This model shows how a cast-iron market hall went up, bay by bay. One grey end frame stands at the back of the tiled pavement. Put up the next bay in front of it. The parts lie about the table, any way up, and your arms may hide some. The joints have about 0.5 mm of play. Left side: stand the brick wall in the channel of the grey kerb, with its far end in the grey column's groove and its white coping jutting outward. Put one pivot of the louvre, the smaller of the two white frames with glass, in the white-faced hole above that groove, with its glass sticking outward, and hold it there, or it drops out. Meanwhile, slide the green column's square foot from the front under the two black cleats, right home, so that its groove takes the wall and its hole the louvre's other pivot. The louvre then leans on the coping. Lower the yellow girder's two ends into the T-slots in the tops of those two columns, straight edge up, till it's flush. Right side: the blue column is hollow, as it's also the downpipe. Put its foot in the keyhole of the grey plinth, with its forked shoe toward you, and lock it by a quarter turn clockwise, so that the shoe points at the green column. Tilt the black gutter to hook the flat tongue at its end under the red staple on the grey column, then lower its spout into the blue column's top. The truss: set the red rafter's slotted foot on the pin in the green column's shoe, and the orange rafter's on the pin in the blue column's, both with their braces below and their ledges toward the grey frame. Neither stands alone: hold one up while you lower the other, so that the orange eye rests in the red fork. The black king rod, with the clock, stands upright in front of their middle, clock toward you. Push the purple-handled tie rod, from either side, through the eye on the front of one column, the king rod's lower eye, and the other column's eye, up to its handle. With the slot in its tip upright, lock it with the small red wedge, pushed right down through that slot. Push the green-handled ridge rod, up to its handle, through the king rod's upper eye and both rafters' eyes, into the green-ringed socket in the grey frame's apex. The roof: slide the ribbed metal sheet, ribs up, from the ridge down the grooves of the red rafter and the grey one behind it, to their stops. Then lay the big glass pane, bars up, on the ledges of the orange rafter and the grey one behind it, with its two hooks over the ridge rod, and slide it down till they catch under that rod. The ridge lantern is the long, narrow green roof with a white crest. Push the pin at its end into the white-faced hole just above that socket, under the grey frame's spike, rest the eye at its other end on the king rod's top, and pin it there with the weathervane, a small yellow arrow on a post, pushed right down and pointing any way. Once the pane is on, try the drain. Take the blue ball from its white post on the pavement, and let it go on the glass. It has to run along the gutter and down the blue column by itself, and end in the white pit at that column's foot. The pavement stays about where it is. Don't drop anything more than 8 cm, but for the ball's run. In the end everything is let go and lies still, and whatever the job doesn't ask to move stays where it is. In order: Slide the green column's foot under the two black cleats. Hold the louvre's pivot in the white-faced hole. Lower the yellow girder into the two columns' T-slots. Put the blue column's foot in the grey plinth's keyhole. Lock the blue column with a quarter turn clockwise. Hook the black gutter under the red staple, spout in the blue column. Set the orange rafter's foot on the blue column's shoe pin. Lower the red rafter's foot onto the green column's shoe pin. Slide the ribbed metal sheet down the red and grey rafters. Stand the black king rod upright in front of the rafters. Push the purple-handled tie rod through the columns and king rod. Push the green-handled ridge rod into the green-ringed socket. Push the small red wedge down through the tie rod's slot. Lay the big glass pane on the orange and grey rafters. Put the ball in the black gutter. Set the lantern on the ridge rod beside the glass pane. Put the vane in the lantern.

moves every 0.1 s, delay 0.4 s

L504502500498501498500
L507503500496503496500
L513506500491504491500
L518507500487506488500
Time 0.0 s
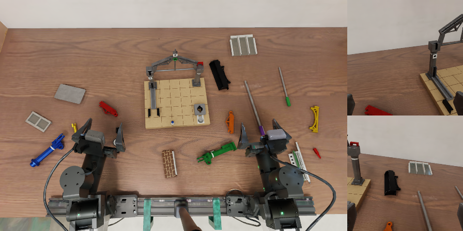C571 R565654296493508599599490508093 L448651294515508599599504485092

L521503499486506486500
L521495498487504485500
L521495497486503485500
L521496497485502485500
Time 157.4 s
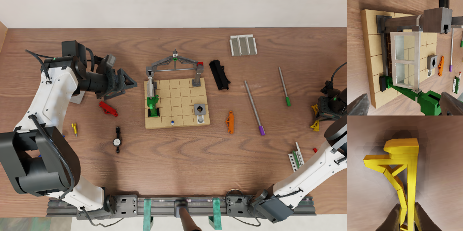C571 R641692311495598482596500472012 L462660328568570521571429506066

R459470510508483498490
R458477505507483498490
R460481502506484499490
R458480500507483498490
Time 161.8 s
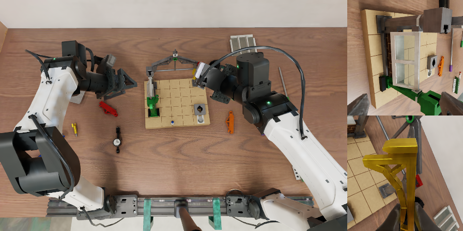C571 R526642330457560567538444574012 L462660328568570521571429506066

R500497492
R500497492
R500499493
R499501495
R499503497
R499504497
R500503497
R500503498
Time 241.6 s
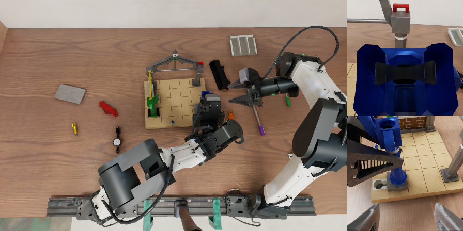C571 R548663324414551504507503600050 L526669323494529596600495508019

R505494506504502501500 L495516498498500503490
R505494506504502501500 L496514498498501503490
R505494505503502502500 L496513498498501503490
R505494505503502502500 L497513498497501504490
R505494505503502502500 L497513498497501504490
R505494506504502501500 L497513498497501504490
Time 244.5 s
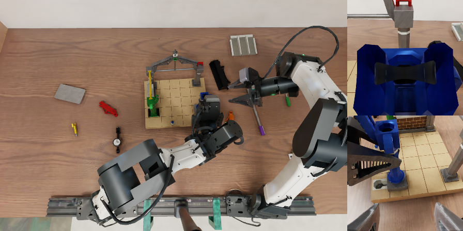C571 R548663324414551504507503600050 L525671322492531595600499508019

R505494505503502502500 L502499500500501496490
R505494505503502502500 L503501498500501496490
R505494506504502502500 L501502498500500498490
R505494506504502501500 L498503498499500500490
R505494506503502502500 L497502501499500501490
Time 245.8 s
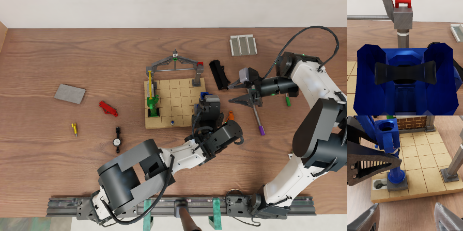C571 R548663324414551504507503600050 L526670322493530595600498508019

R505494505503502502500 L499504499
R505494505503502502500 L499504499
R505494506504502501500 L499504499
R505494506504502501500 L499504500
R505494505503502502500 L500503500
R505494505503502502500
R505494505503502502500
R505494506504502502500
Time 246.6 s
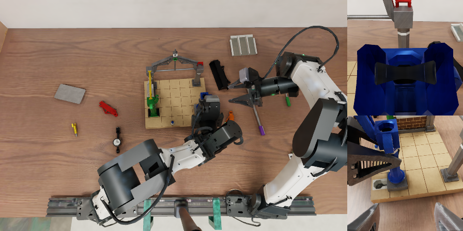C571 R548663324414551504507503600050 L525671322493530595600499508019

R505494506504502502500
R505494506504502502500
R505494505503502502500 L500500501
R505494505503502502500 L499498501
R504494505503501502500 L500498500499501501490
R502494505503501501500 L502499500499502502490
R503494505503501501500 L500499499499501502490
R503494505503501502500 L498499499499500503490
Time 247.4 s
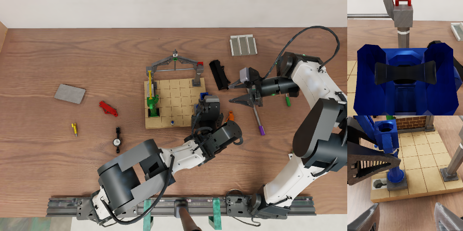C571 R549663324414551505507503600050 L525671322493530595600499508019

R502494505503501502500 L497498501500499500490
R502494505503501501500 L497498503500498498490
R502494505503501501500 L498498503500499496490
R503494505503501502500 L500497503500499494490
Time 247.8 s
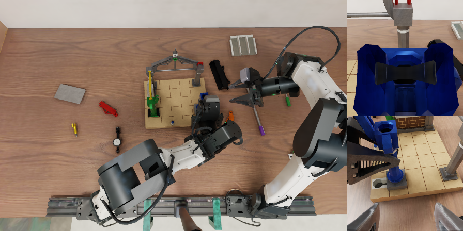C571 R549663324414551505507503600050 L525671322493531595600500508019

R502494505504501501500 L501497501500500497490
R502494505503501501500 L503498499500501499490
R502494505503501502500 L501499498500501502490
R502494504503501502500 L499499498500501505490
R502494505503501501500 L498499500500500504490
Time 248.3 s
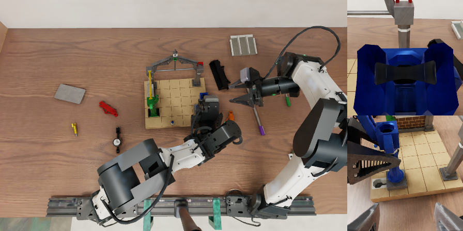C571 R549663324414551505507503600050 L525671322493531595600498508019

R502494505503501501500 L497498503501500503490
R502494505503501502500 L499498503501500500490
R502494505503501501500 L500498503501500498490
R502494505503501501500 L501499501501499497490
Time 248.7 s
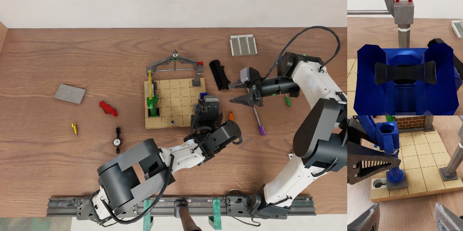C571 R549663324414551505507503600050 L525672322493532595600499507019

R503494505503501502500 L502500499500499497490
R502494505503501502500 L500500498500499498490
R502494505504501501500 L498499498500498500490
R503494505503501501500 L497498501
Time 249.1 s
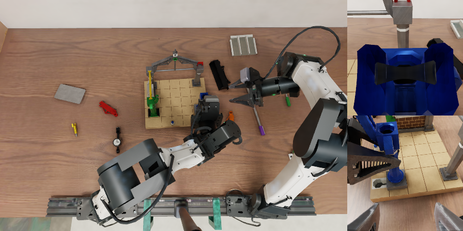C571 R549663324414551505507503600050 L525672322494531595600499507019

R502494504503501502500 L496498503501499502490
R502494505503501502500 L499497503
R502494505503501501500 L501497503501501503490
R502494505503501502500 L501497502
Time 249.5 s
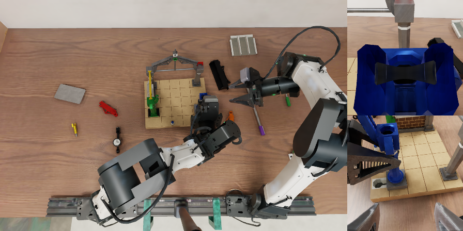C571 R549663324414551505507503600050 L525672322493532595600497508019

R502494505503501501500 L500498500501499500490
R502494505503501501500 L499498500
R502494505503501501500 L499497500
R502494505503501502500 L499497500
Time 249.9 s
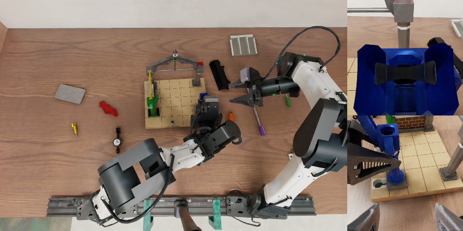C571 R549663324414551505507503600050 L525672322494532595600499507019

R503494505503501502500 L499497500
R502494505503501501500 L499497500
R502494505503501501500 L499497500
R502495505503501502500 L499497500
R502494504503500502500 L499497500
R502494504503501501500 L499497500
R501495505503501501500 L499497501
R501495504503501502500 L499498501
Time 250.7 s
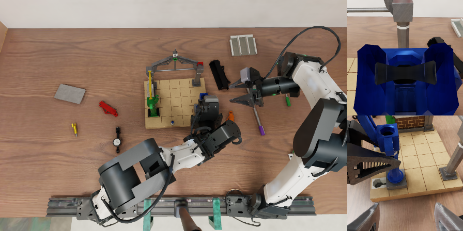C571 R549663324414551505508503600050 L525672322494532595600499507019

R501495503 L500498500
R501495503 L500498500
R501495503 L500498501
R501495503 L499498501
R501495503 L500498501
R500496502 L500498500
R500497502 L500498500
R500497501 L500498501
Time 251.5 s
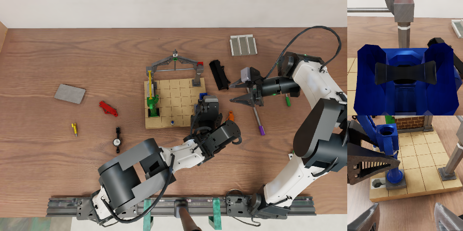C571 R549663324414551506508502600050 L525672322493532595600498507019

R500498501 L499498501
R500498501 L499498501
R500498501 L500498500
R500498501 L500498500
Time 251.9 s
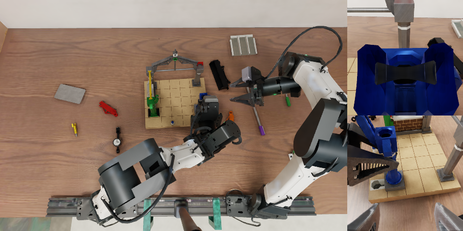C571 R549663325413550507508501600050 L525672322493532595600498507019

R500498501 L500498501
R500498501 L499498501
R500498501 L500498501
R500498501 L500498500
R500498501 L500498500
R500498501
R501498501
L501499500501501502490
L503499499500502503490
L500500499500501504490
L498501499500500504490
L496501501500499501490
L495500503501498499490
L498500503501498497490
L501500502501499495490
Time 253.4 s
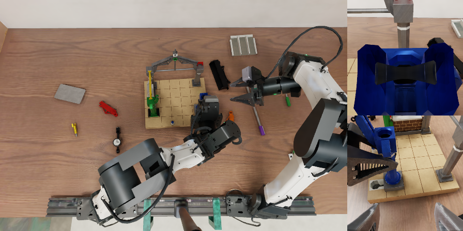C571 R549662325413550507508501600050 L525672322494532595600499507019

L502501500501500497490
L503502498500501500490
L501503498500501503490
L499503499499501505490
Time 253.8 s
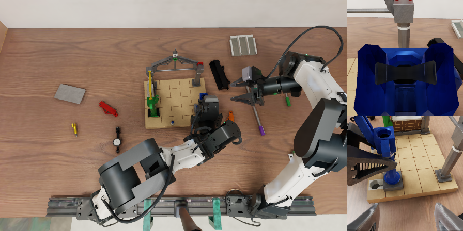C571 R549662325414550507508500600050 L525672322493531595600498508019

L497503501499500504490
L497502503500500503490
L499502503500501501490
L501502503500501499490
L502503501500501498490
L503504498
L501505498499500499490
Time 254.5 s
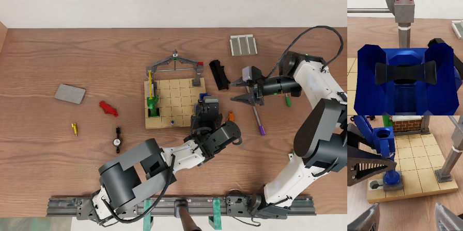C571 R549662325414550507508500600050 L525672322493531595600498508019

L499506498499500500490
L498504501499500501490
L497503503500500503490
L500503503500501502490
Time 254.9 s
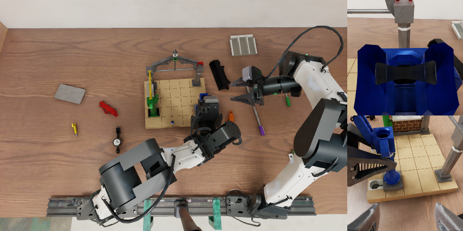C571 R549662325414550507508500600050 L525672322493531595600498508019

L502502503500502502490
L501503502
L500503500499501500490
L500503500
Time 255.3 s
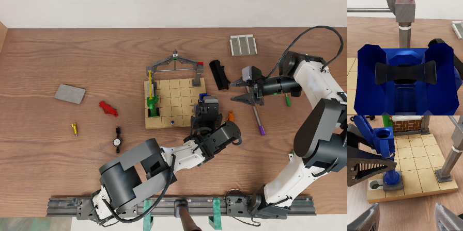C571 R549662325414550507508500600050 L525673322493530595600498508019

L500503501
L500503501
L500503501
L500503500
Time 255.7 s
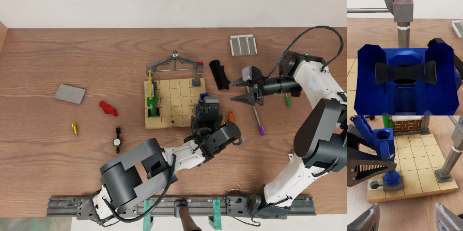C571 R549662325414550507508500600050 L525673322493530595600499508019

L500503500
L500503501
L500503501
L500503500
L500503500
L500503501
L500503501
L500503500
L500500501
L500497501
L501498500499501501490
L503498500499502502490
L501498499499502503490
L499499499499501503490
L498499501499500501490
L497498503500499499490
L499498503500500497490
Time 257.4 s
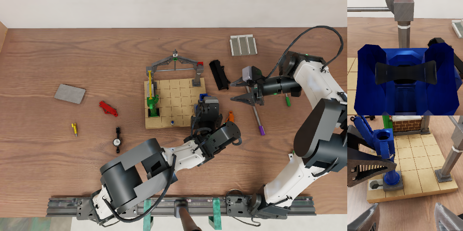C571 R549662325414550507508500600050 L525673322493531595600499508019

L501498504500500495490
L502499502500501497490
L503500499499502499490
L501501499499502503490
L499501499499502505490
L498501501499501504490
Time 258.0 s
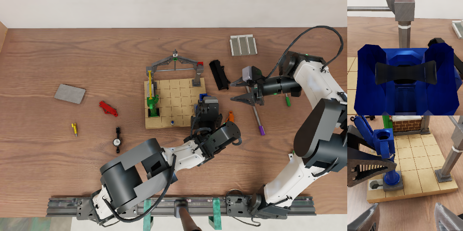C571 R549662325414550507508500600050 L525673322493531595600498508019

L497501503499501503490
L499500503500501501490
L501500503500501498490
L502502501
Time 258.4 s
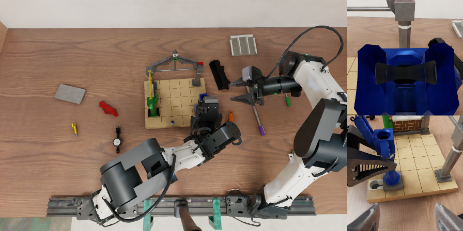C571 R549662325414550507508500600050 L525673322493531595600498508019

L502503499499501497490
L501504499499500499490
L499504499499500500490
L498503501499500501490
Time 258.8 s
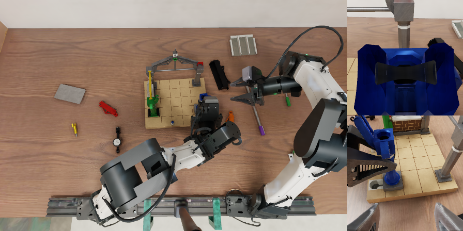C571 R549662325414550507508500600050 L525673322493531595600498508019

L497503503500500503490
L499502503500501502490
L501502503500502502490
L500502502
L500503501499501500490
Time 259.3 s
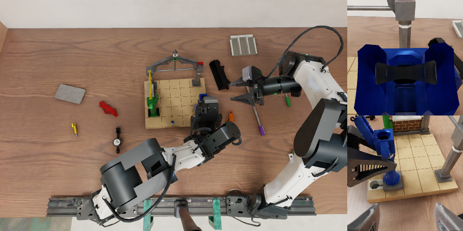C571 R549662325414550507508500600050 L525673322493531595600498508019

L499503501
L500502501
L500502501
L500502501
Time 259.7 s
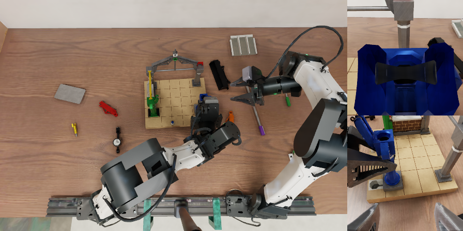C571 R549662325414550507508500600050 L525673322493530595600499508019

L500502501
L500502501
L500502501
L500502501
L500502501
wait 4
L500501501500500500532
L500501501500500500532
L500501500500500500524
L502501498
L502501498
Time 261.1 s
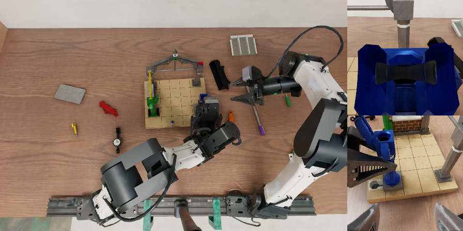C571 R549662325414550507508500600050 L525673322493531595600499507026

L502501498
L502501498
L502501498
L502501498
L502501498
L502501498
L501501498
L501501498
L501501498
L501501498
L501501498
L501501498
L501501498
L500501498
hold
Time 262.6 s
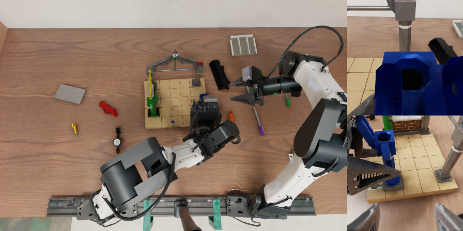C571 R549662325414550507508500600050 L525674323493531595600498508050

L501499494
L502497489
L503493479
L502488473
L499480470502498497500
L496470470503498494500
R494503498500498500500 L482465477502497492500
R488507497500497500500 L470467483499496492500
R485508495499496500500 L468472490498497493500
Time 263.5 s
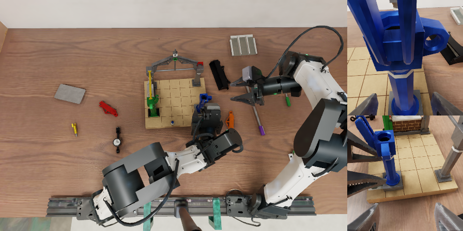C571 R549662325414550507508500600050 L526677314494535594600505505050

R475514490498494500500 L466475493496498493500
R465521486497492500500 L462480494494499494500
R460525482495491500500 L459482495492499495500
R469520483493493500500 L471485497494500494500
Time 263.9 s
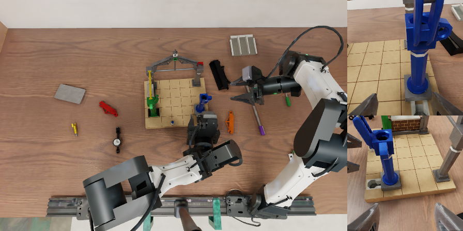C571 R549662326414550508508497600050 L519670306494537593600504506050

R477517485493495500500 L472486496494501495500
R481517487494496500500 L467488494492501497500
R480519486493496500500 L460486493491501497500
R482517486493496500500 L472486495494501496500
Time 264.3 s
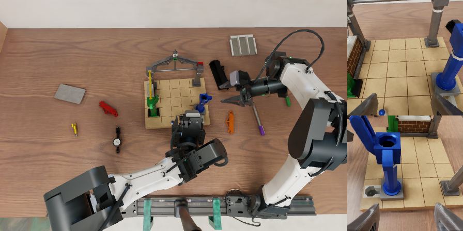C571 R539667324414550501498495600050 L506666304493544590600502507050

R488515488493498500500 L473488494493502497500
R493514490493499500500 L468491493491503499500
R494513490493499500500 L460489492491503498500
R494512490493499500500 L472489494494503497500
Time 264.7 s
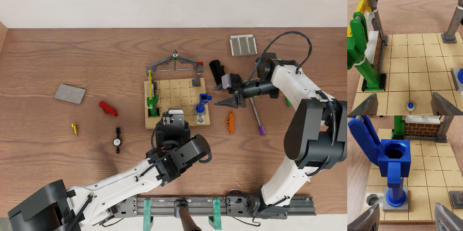C571 R535669323414551498495494600050 L495662302493551586600500508050

R494512490493499500500 L473491493493504498500
R494512490493499500500 L469493492491504500500
R494512490493499500500 L462491491490504500500
R494512490493499500500 L475490493494505499500
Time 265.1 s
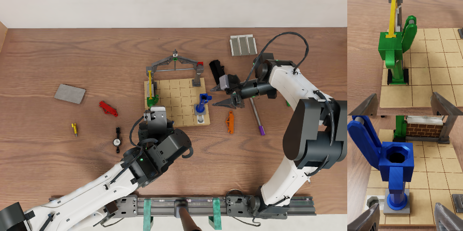C571 R534669322414551498494494600050 L483660300494558581600499509050

R495511492494499500500 L476491492493506498500
R497510495496500500500 L471491491492506499500
R499508497 L465488490491505499500
R499507497 L481487494495507498500
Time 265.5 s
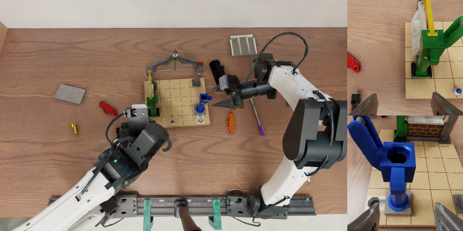C571 R533670321414550497494496600050 L471658298493566575600500509050

R499505499 L483482496496508497500
R499504499 L478478496496508497500
R499504499 L475475496497507497500
R500504499 L476474496497509497500
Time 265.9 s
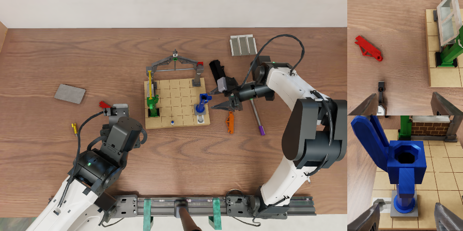C571 R533671320414550496494499600050 L458659295491575566599503510050

R499504499 L475475495496510497500
R499504499 L481477497498510498500
R499504499 L485477499499511498500
R499504499 L485480499499510498500
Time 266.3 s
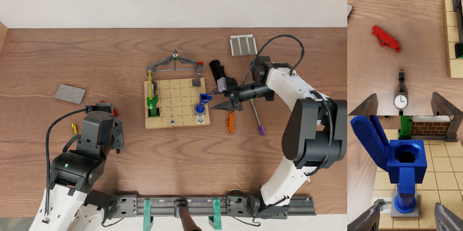C571 R533671320414550496494499600050 L447657292491581558599502512050

R499504499 L484480500500509499500
R500504499 L488480501501509499500
R500504499 L492481502502509500500
R500503500 L494481503503507500500
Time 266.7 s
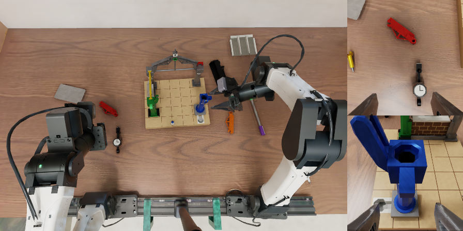C571 R533671320414550496494499600050 L437654289494586551599501510050

R500503500 L495482502503506500500
R500502500 L495483502503505500500
R500502500 L495482502504504500500
R500502500 L495483502503504500500
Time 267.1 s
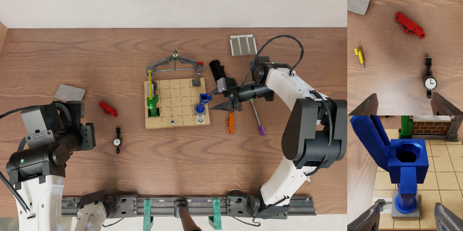C571 R533671320414550495494499600050 L432653289497588547600500507050

R500502500 L494483502503504500500
R500502500 L496484503504504500500
R500502500 L499485504505503500500
L502485504505503500500
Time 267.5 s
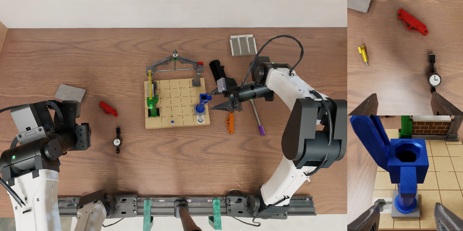C571 R533671320414550495494499600050 L429652288498589545600500505050

L502485504505502500500
L502485504505502500500
L502485503505502500500
L502485503505502500500
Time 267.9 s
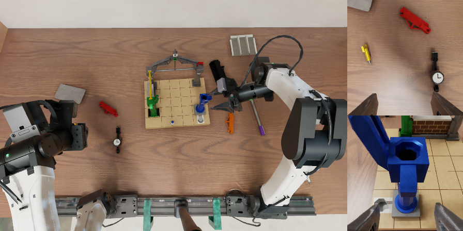C571 R533672320414550495494500600050 L428652288499590544600499504050

L502485503505502500500
L501485503505502500500
L501485503505502500500
L501487503504501500500
L502489502503501500500
L501490502503501500500
L501491502503501500500
L501491502503501500500
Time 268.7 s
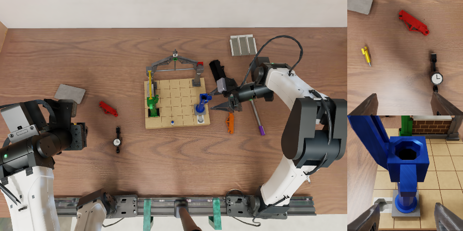C571 R533672320414550495494500600050 L428651288500589546600499503050

L501491502503501500500
L501491502503501500500
L501491502503501500500
L501492501
L501495501
L501497500
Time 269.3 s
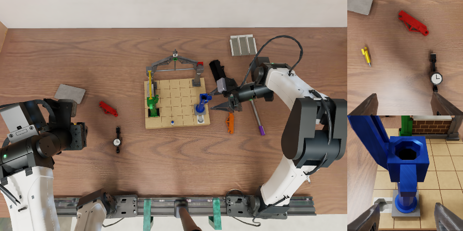C571 R533672320414550495494500600050 L428650288500589546600499502050

L500497500
L500497500
L500497500
L500497500
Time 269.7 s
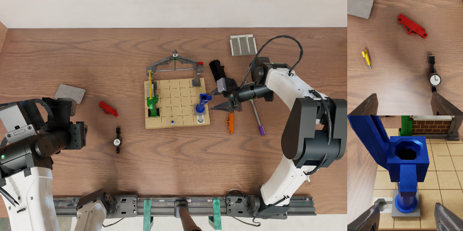C571 R533672320414550495494500600050 L428649289500588547600499502050

L500497500
L500498500
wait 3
R494503500
R488507499
R490505497
